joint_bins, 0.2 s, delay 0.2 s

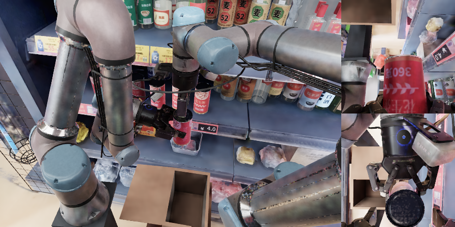R joints 121 -108 121 -102 -90 127, 230 -4 -127, 0 0 -100, 100 -9 0, 88. L joints 44 -61 157 -247 -133 21, 231 -9 -205, -4 -94 -34, 100 -5 0, 65. Camera -328 -6 373, 74 6 -67, 8 -100 0

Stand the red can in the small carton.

128 128 128 128 128 128 255 128 127 128 129 128 128 70
